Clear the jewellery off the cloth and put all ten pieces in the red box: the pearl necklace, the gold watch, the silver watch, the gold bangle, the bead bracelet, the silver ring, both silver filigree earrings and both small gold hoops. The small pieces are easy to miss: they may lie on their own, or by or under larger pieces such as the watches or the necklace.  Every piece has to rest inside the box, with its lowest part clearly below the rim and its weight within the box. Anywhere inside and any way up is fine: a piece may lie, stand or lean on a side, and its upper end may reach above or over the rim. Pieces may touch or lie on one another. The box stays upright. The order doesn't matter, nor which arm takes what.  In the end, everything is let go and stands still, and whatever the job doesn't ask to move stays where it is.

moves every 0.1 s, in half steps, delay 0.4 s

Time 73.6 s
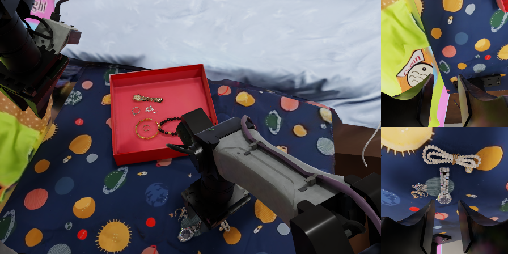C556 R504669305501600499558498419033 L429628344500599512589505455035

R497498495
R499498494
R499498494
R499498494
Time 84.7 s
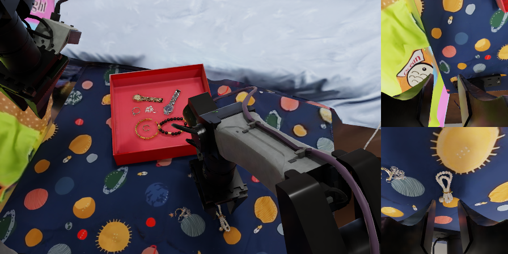C556 R515669310500600500596500530032 L429628344500599512589505455035

hold
hold
hold
hold
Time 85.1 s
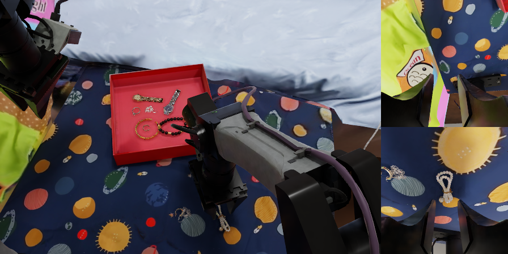C556 R515669310500600500595500531032 L429628344500599512589505455035

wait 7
R498510502
R497524505
R497532505
R497540505
R498540500
R502536498
R500532498
R500532498
R502532498
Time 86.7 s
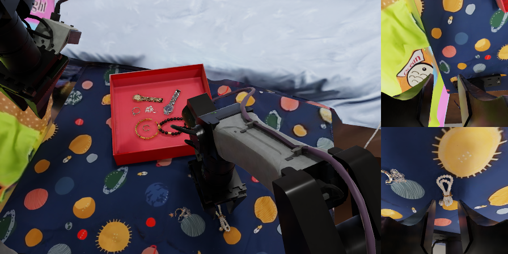C556 R515672310500600500595500531032 L429628344500599512589505455035

R502532498
R502526498500500500478
R502520498500500500478
R501518496498500500476
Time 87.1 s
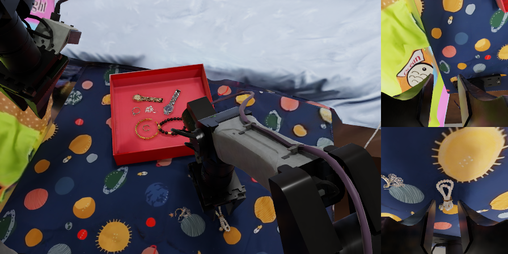C556 R515673310500600500595500531032 L429628344500599512589505455035

R501518496498500500488
R501518496498500500489
R502518498498500500489
R501518496498500500489
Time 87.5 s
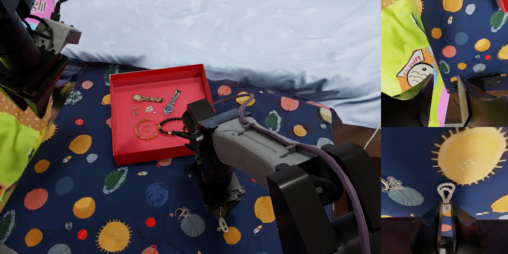C556 R514674311500600501595500531011 L429628344500599512589505455035

R501518496
R501518496
R502518498
R501518496
R501516496
R501516496
R501516496
R501516496
R501516496
R501516496
R503516495
R503478495498502498490
R503440495498504498490
R500396508498510498490
R494356522500514500490
R486348556502518502490
R484358569498520500490
R485396589491524498490
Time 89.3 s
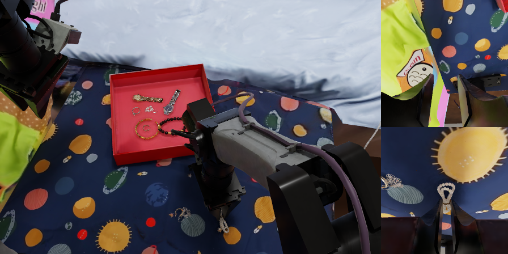C556 R514670311500600499595500531011 L429628344500599512589505455035

R485434600485524495490
R482462606482524494490
R479470611485524495490
R478474615505524503490
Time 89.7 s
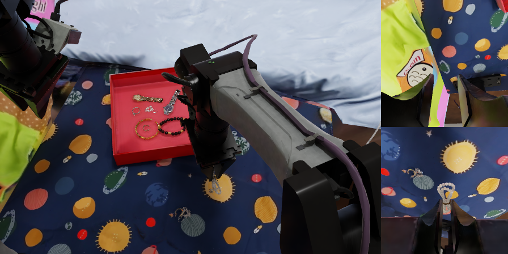C556 R509648328497600508596501527011 L429628344500599512589505455035

R480482613521524510490
R481492611532526516490
R475500628546526523490
R471544637546524523490
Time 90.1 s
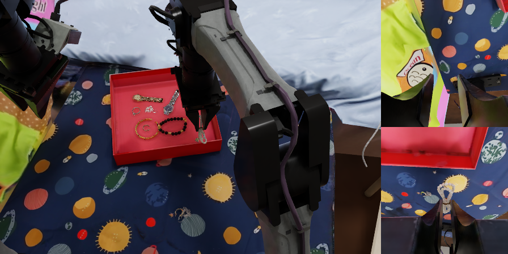C556 R502645353497600508598502519011 L429628344500599512589505455035

R467580647544524523490
R473604619529522518490
R478616595515522513490
R485600563506518509490
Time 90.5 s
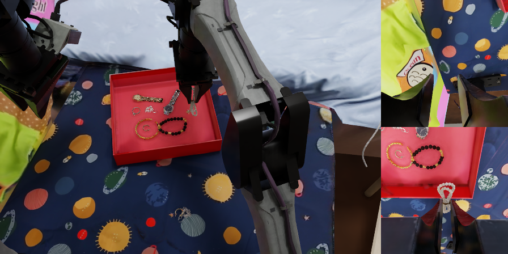C556 R500647367492597524599506511011 L429628344500599512589505455035

R491578543504516507490
R495540532506512507490
R496516528508512507490
R497506525508510507514
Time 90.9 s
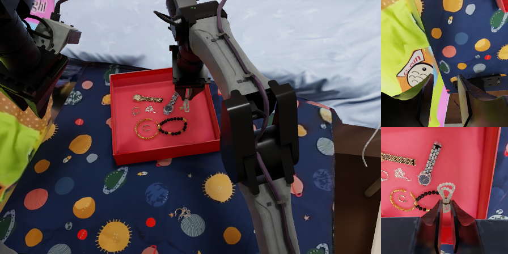C556 R497665379490595530599509505011 L429628344500599512589505455035

R500506520506510507514
R501506516505508505512
R501506514503508505500
R501502516505508505500
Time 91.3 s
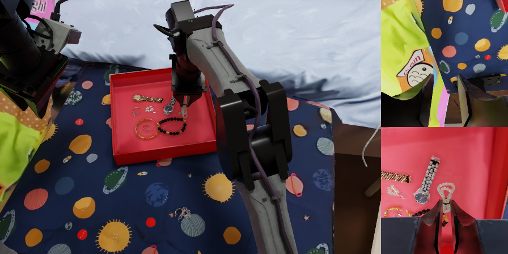C556 R496670381490595530599510503012 L429628344500599512589505455035

R502498518505508505500
R501458514508510507500
R501418512510514506500
R501386477501520504500
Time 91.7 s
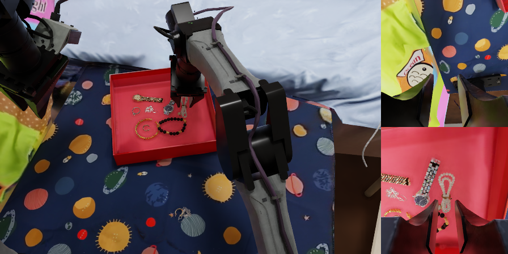C556 R496671381490595530599510503024 L429628344500599512589505455035

R500360443494524499500
R501378385472528492500
R503392344457530481500
R501416318449530474505
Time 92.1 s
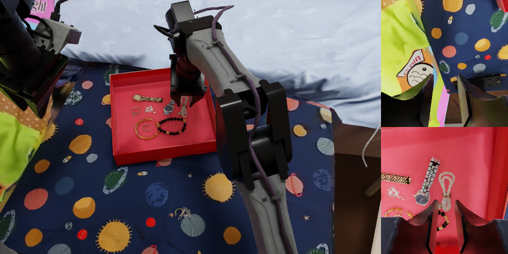C556 R496667381490595531599511501024 L429628344500599512589505455035

R506438302448530468505
R513452299463532473506
R518458304479534478500
R514472321497534486500
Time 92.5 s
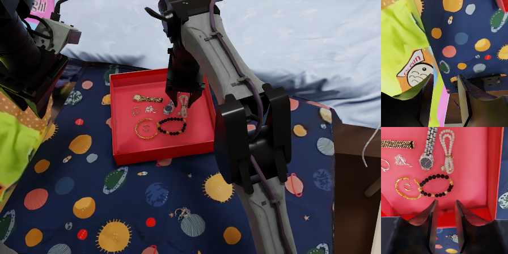C556 R494656364498599514599504490026 L429628344500599512589505455035

R499492355513534493500
R490534400518532498500
R486568436518532500500
R486574481517528502500
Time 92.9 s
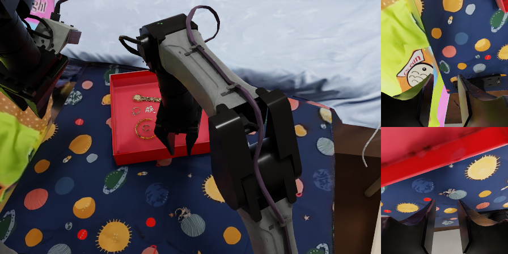C556 R496654329512599489597486482031 L429628344500599512589505455035

R485562507517524504500
R483532526520518506500
R485518524515512505500
R491508516511510504500
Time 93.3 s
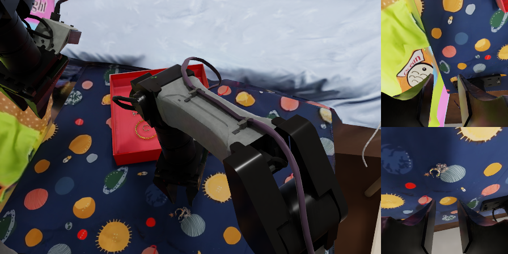C556 R497664310516598488594481472031 L429628344500599512589505455035

R496506511508508500500
R499502504506508499500
R501498504504506499500
R502498502503506497500
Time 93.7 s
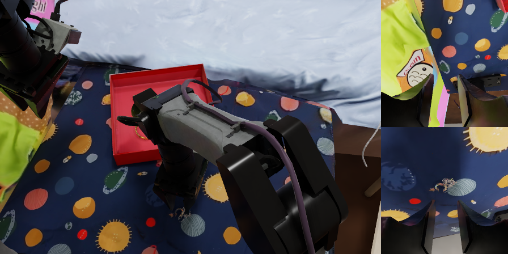C556 R495669313512599493594486467031 L429628344500599512589505455035

R502496502503506497500
R502496502503506497500
R502496502503506497500
R502496502503506497500
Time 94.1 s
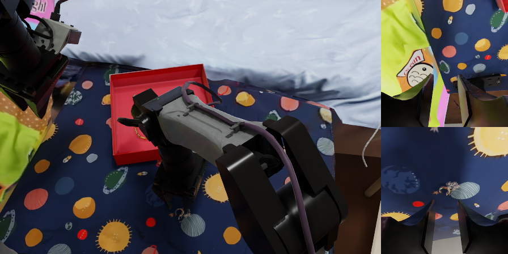C556 R494669313511599494593487467031 L429628344500599512589505455035

R504496499502506498500
R504496499502506498500
R504496499502506498500
R504496501
R504496501
R504496499
R504496501
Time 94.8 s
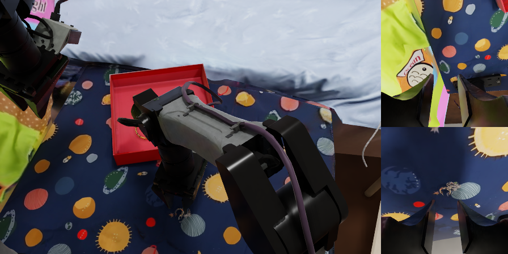C556 R494669313511599494593488466031 L429628344500599512589505455035

R504496499
R504496499
R504496499
R504496501
R504496501
R504496501
R504496499
R504496501
R504496499
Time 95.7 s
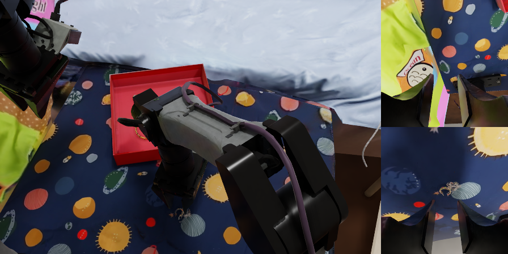C556 R494669313511599494593487465031 L429628344500599512589505455035

R504496499
R504496499
R503508497
R503520495
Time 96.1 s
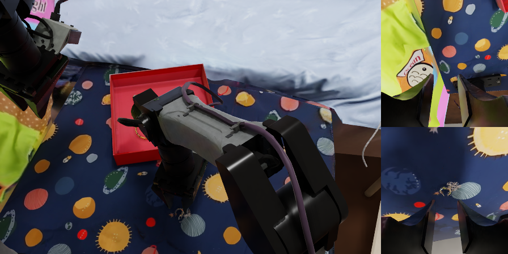C556 R494669313511599494593487464031 L429628344500599512589505455035

R501526496
R497526503
R495522507
R496520509
R499522504
R499524504
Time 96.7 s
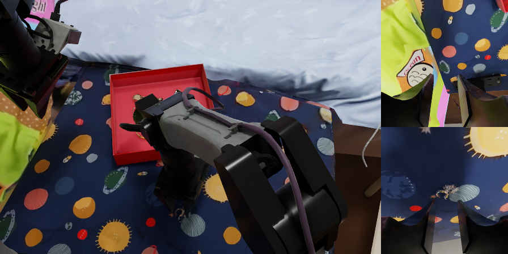C556 R495672312512599494592486464031 L429628344500599512589505455035

R500526502
R500526502
R500518502
R500512502
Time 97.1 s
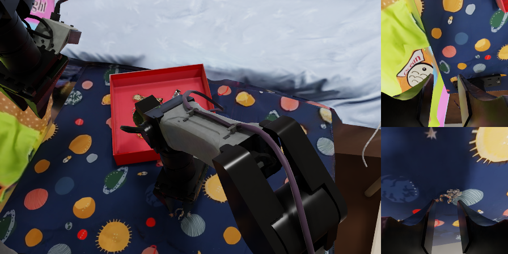C556 R495674313511599495592488464031 L429628344500599512589505455035

R500512502
R500512502
R500512502
R500512502
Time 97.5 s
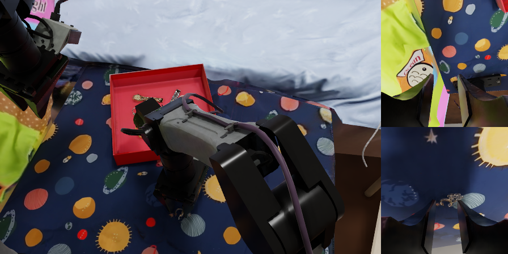C556 R494675313511599495592488464031 L429628344500599512589505455035

R500512502
R500512502
R500512502
R500512502
R500512502500500498484
R500514502500500498484
R502514500500500498475
R502514500500500498484
R502516500500500498485
R502514500500500498485
R502514500500500498485
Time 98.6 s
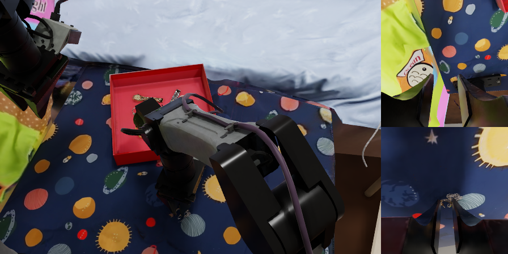C556 R494675313511599495592488464015 L429628344500599512589505455035

R502514500
R502514500
R502514500
R502514500
R502514500
R502476498
R502438498500502500490
R501392506500506502490
R498348519503510505490
R495342562506514507490
R501358588501516506490
R508402613495516505490
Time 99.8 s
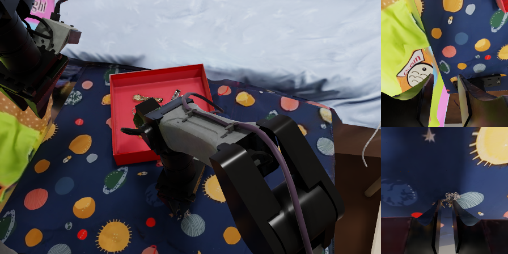C556 R495672313512599494592486463015 L429628344500599512589505455035

R510450619486514501490
R508484619491510506490
R502494620503506514490
R499520615517504521490
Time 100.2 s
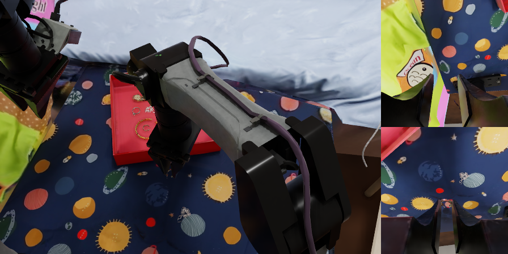C556 R491648331504600505589498455015 L429628344500599512589505455035

R492544621528504525490
R488584593519504520490
R482614576512504516490
R482612549503502512490
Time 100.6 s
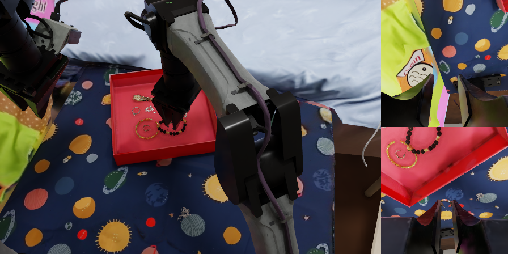C556 R491649354502600509585503447015 L429628344500599512589505455035

R483594536500500510490
R486552530505500511490
R489524527506500511490
R492510520504500509514
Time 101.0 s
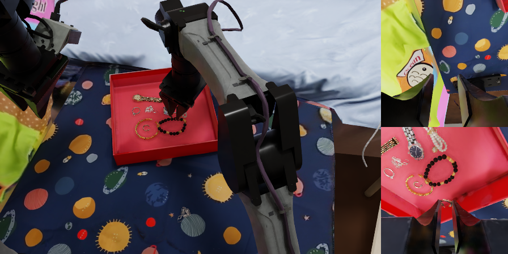C556 R492663363499599513583508445015 L429628344500599512589505455035

R494504518504500507514
R495504513502500508512
R495504513502500508500
R494504511502500508500
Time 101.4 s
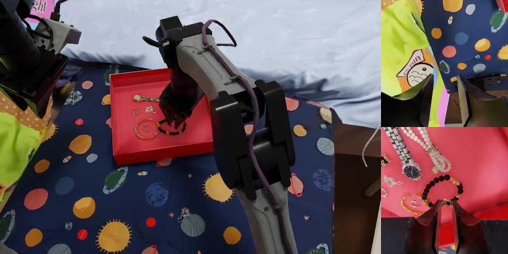C556 R491670364498599513583509445016 L429628344500599512589505455035

R494504511500500508500
R496504509499500506500
R496468509502502508500
R496430509506504511500
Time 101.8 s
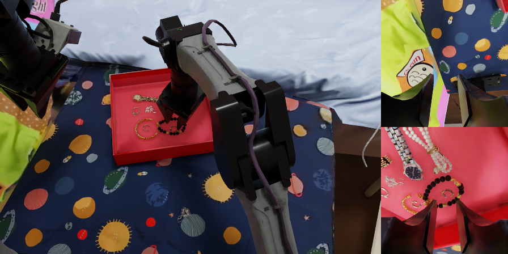C556 R491670365497599514583510445028 L429628344500599512589505455035

R499392494506508511500
R503360475507510513500
R510354426491514504506
R514360388477516499506
R519394355472516496510
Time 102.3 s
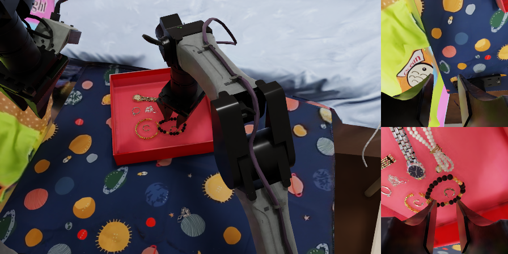C556 R490667365497599514582511444028 L429628344500599512589505455035

R522432329472516496506
R523462317479516498509
R520472328492516502506
R512504358503518505500
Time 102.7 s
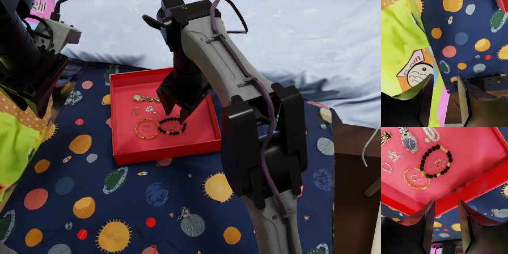C556 R493651354499600508578506437036 L429628344500599512589505455035

R504534387510518510500
R494566436510518510500
R486584474513518512500
R476570511515514513500
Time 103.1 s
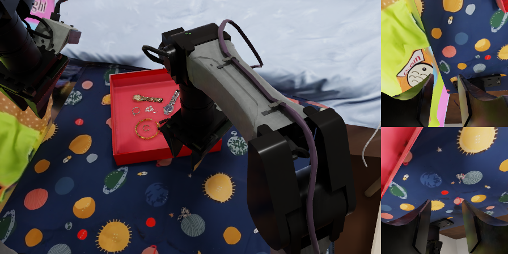C556 R499650322505600495574493433045 L429628344500599512589505455035

R474554522515510513500
R472524531515506513500
R476516524511504512500
R481510514506502509500
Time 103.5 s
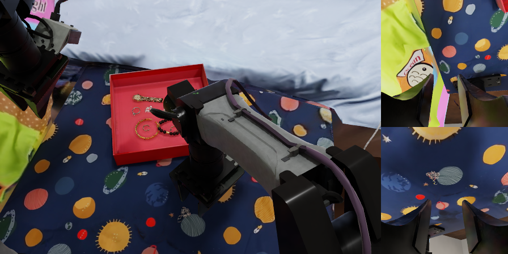C556 R502664309506600493569491428045 L429628344500599512589505455035

R485510507502500508500
R487506505501500506500
R488504503
R490502500
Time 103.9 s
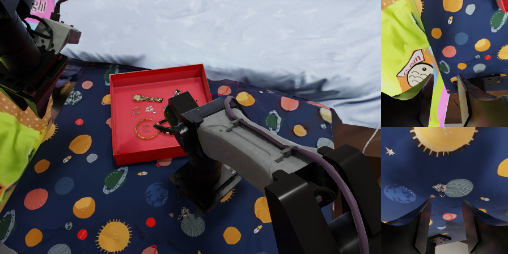C556 R500668312503600500567498426045 L429628344500599512589505455035

R490500500
R490500500
R490500500
R490500500
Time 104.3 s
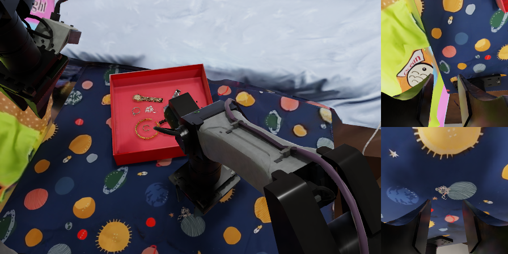C556 R500669313502600501567499426045 L429628344500599512589505455035

R490500500
R490500500
R490500500
R492498502
R494498501
R497498503
R497498503
R496498501
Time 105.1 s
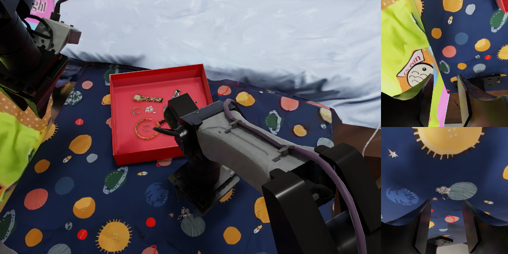C556 R500669313502600500567499426045 L429628344500599512589505455035

hold
hold
hold
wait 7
R499512506
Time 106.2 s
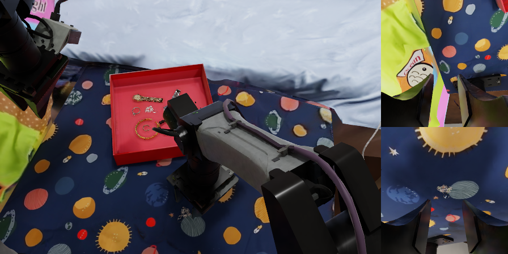C556 R499669313501600500567500426045 L429628344500599512589505455035

R498526511
R500532508
R501534504
R505526497
R507522492
R507520492
R507520492
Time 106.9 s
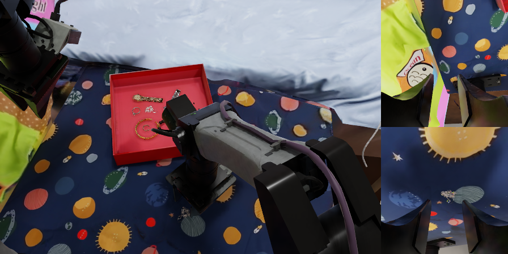C556 R498672314500600501567500426045 L429628344500599512589505455035

R507520494
R507520492
R507514492
R507510492
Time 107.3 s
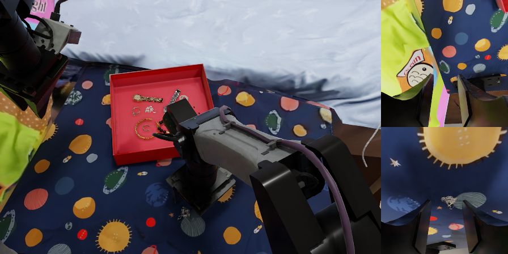C556 R498674314500600501567501426045 L429628344500599512589505455035

R507510492
R507510492
R507510492
R507510492
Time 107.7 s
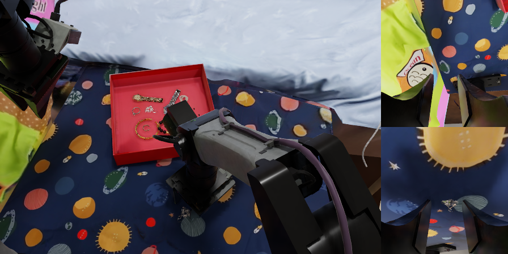C556 R498675314500600502567501426045 L429628344500599512589505455035

R507510492
R507510492
R507510492
R507510492
R507508492496500499478
R507508492496500499478
R507508492498500498463
R507506494498500498476
R507506494498500498478
R507506494498500498478
R507508494498500498478
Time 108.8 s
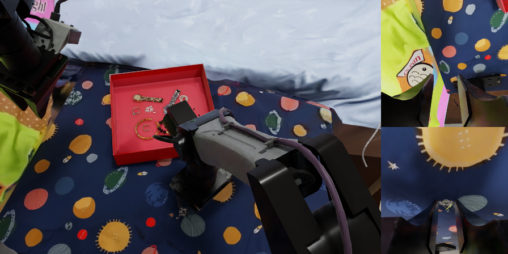C556 R498675314500600501567501426023 L429628344500599512589505455035

R507508494
R507506494
R507506494
R507508494
R507508494
R507506494
R507506494
R507506494
R507470494
R507432496498496498490
R502388510498492498490
R496352528500486500490
R488352558500482500490
R490374574495480497490
R489418592488480492490
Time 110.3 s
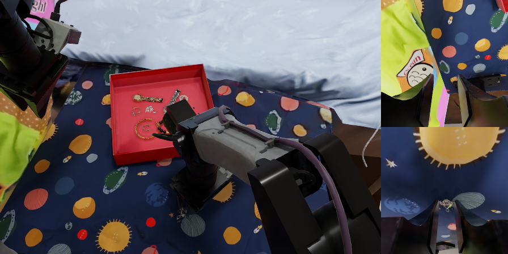C556 R498671315501600499567499426022 L429628344500599512589505455035

R491456598483478489490
R488476603495476495490
R487476609511476504490
R484482614529476512490
